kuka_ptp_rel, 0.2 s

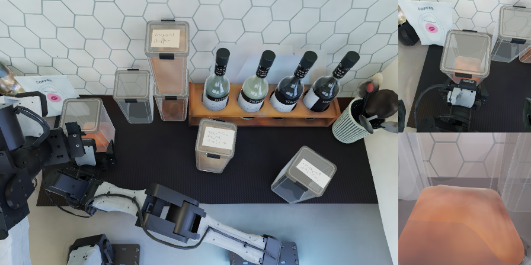R joints 72 151 114 -5 67 38, 329 283 64, 97 0 -26, 1 -100 2, 92. L joints 10 60 90 -76 0 0, 236 273 356, 69 12 -72, 18 -98 0, 98. Camera 5 -6 881, 41 -4 -91, -1 -100 4

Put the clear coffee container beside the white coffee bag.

R: PTP_REL {A1 -1.25, A2 1.07, A3 1.61, A4 0.86, A5 -1.35, A6 -1.60}
R: GRIP(68.4)
L: GRIP(98.2)
